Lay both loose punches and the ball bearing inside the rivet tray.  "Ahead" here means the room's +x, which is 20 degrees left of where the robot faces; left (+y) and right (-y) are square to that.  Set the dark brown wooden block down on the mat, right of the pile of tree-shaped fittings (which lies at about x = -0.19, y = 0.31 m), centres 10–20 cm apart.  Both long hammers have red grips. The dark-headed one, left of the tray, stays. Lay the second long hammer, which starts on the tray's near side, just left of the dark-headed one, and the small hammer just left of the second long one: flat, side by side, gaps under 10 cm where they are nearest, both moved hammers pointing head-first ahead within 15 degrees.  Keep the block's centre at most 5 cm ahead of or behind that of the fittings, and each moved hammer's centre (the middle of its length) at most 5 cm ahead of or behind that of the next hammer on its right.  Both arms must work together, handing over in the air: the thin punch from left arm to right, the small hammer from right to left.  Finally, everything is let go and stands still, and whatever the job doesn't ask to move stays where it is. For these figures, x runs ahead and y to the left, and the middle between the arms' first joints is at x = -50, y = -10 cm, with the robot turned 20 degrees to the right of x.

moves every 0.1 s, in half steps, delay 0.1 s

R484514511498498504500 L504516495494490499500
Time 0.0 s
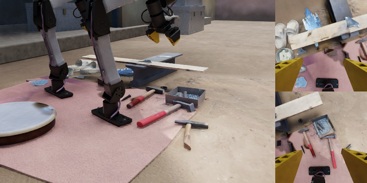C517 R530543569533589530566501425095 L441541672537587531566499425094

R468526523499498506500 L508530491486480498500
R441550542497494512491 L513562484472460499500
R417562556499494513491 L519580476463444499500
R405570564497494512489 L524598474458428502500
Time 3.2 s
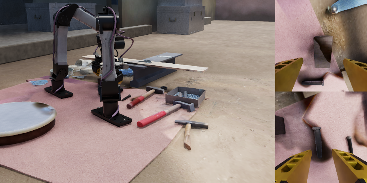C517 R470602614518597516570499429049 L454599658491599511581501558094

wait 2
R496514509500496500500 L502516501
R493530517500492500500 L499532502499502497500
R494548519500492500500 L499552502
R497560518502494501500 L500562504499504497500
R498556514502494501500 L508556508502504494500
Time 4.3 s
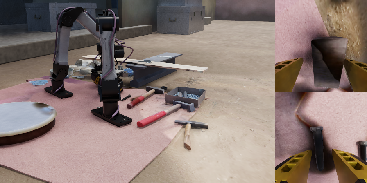C517 R469612615518597515571497430049 L452611657490599510582503557094

R501506507 L508502508
R500506504 L504502506
R501508503 L504502506
R501508503 L503500503
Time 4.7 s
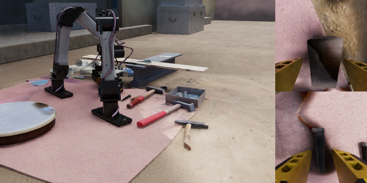C517 R469612616518597516572498430049 L453612658491599511582501557094

R502506501
R503504499
hold
hold
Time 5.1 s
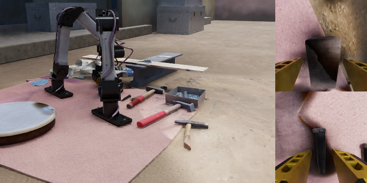C517 R469613617518597516573498431049 L453612658492599511583501556094

hold
hold
hold
R500498500500500500460 L500500500498500499460
R500498500500500500460 L500498500498500499460
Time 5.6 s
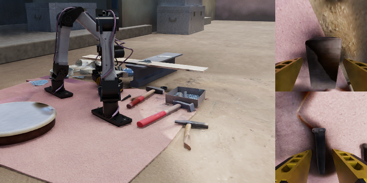C517 R469613616518597516573498431039 L453612658492599511583501556085

R500498500500500500472 L501500498498500499460
R500498500500500500482 L501500498500500500460
R498474499500500500482 L502476496500500500460
R497450497500500500482 L500452496500500500460
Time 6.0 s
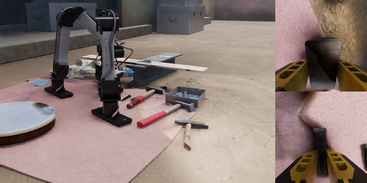C517 R469613617518597517573498431019 L453612658492599511583500556052

R526420490497498501490 L472430505500504500460
R552394485498494504490 L447414516501506498490
R599390482499488506490 L399434533502508496490
R634404473499480508490 L361464540500510500490
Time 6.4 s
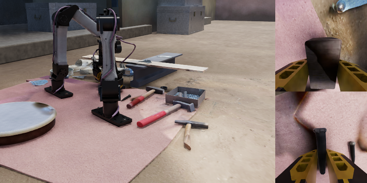C517 R475606614518598512573495432019 L448604660493599511583499556052

R647428461494474508490 L336496536498510504490
R646442458493466510490 L337508534498510506490
R640446464499460513490 L375524531499512502490
R640446473506458511490 L409538535504512500490
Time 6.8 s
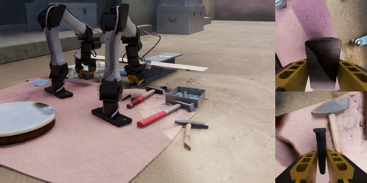C517 R502598606514599507575494434019 L421603666492599508579502561052

R643458477511454509490 L458548528505514498490
R644474479511450509490 L489546526508514497490
R644490479512446507490 L507528525509512495490
R645494482515444504490 L509512524511508496490
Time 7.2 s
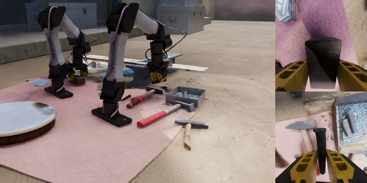C517 R529594598510599509582497443019 L411611667491599506581504558052

R646496484519440502490 L508502521510504498490
R649494488523436497490 L507502518508502497490
R629510494524440495490 L507500518508502497490
R605526499522444494490 L509500519508502497490
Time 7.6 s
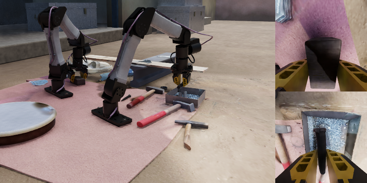C517 R556598590506599514592500462019 L411611667491599506582504557052

R556540511519458497490 L507500518508502497490
R525548528519468497490 L507500518508502497490
R508540536519480497490 L508500517508502497490
R501538533517488496490 L506500516506500496490
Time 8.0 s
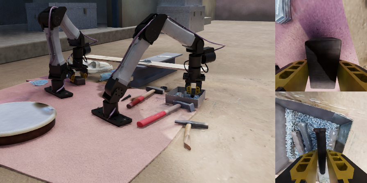C517 R566607586504598517597500478019 L411611667491599507583503556052

R503522529516492498490 L507500514505500498490
R503508529515494500490 L507500514505500498490
R503496529515494500490 L507500514
R499496528513496501490 L506500511
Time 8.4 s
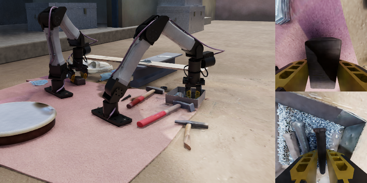C517 R566611587504598518598499480019 L411612668492599508583502556052

R498496525512496503490 L504500511
R496496524512496503490
R497496523512496503490 L499498493
R497494518508498501490 L499498493
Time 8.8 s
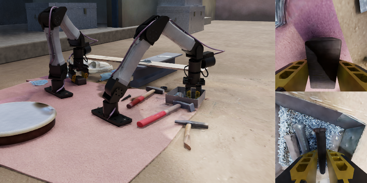C517 R566612588504598521598500481019 L412612670493599511583499556052

R499494513 L498498495
R501492509 L497498497
R503494503 L499498497
R504494500 L500498496
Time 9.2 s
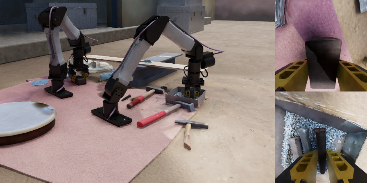C517 R565612590502597524598502482019 L412612670493599511583499556052

R504494500 L499498497
R504494500 L499498497
R504494500 L497498497
R504494500
R504494500
R503496497
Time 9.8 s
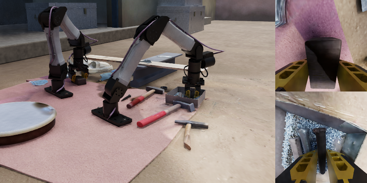C517 R566611590503597524598502482019 L412612669493599510583500556052

hold
hold
hold
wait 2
R501498498500500500514 L501498503503500499521
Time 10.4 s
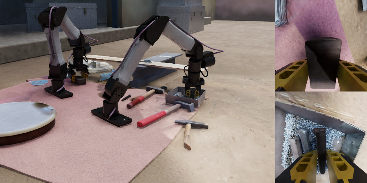C517 R566611590503597524598501482019 L412612669493599510583501556052

R501498498500500500511 L501498503503500499521
R501482498500500500510 L502474501503500499519
R497468497 L503450499
R495444496 L523422477501512498500
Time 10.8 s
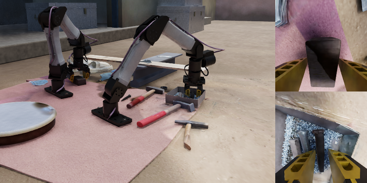C517 R567610591504597525598500482030 L412610669493599510583500556072

R492424494 L542408453498524499500
R489424491 L574438410493550501493
R485436489 L591474380489566504493
R480466487498500506500 L598502364489576506492
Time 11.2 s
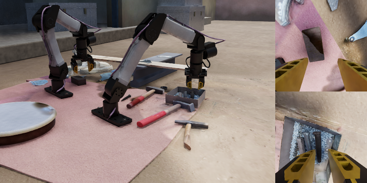C517 R569599592506596526598498482030 L423597664498599516592496539068

R480490487497500507500 L598512364491576507495
R481500489497500507500 L597514370491570505493
R484500491498500506500 L599514377493566506495
R486500492 L604510384494556504493
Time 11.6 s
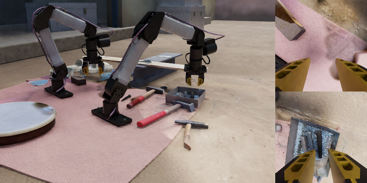C517 R568597592505597525598499482030 L441597642502599512600499492058

R488500493 L616504387497550501495
R490500493 L621500386496540498492
R491500496 L623502387496534498495
R493502497 L620504388496526498493
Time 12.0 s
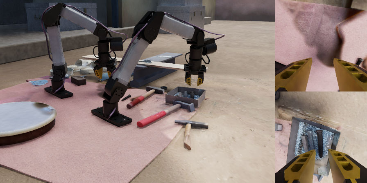C517 R567596591505597525598500482030 L460597622503600509592501461049

R493504497 L616506387498524499495
R496504498 L604518395497516501493
L591528404498510506500
L553542438499502508500
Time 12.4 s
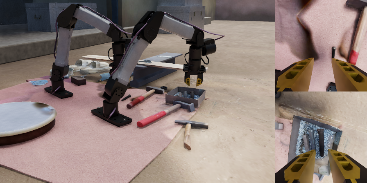C517 R566597591503597524598501482030 L482597603507599507585497448040

L523552466499498508500
L498540488499496506500
L497528497
L494522498
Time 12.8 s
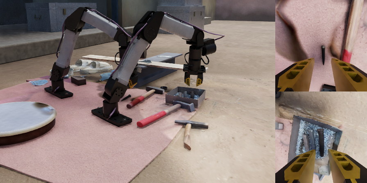C517 R566597591503597524598501482030 L488601598506600507585498448039

L492522499
L490522498499500506500
L490522498499500506500
L490522498501500507500
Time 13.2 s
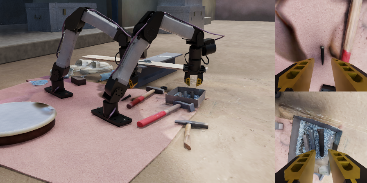C517 R566597591503597524598501482030 L488601597506600506585498448039

L492516499
L496508498
hold
hold
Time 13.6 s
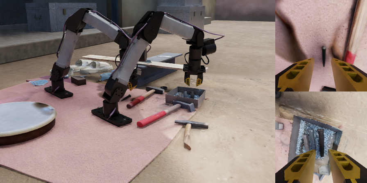C517 R566596591503597524598501482030 L487604597504600507586500448039

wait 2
L500514500
L501526498
L503544497
L506554496500498500500
L511550496
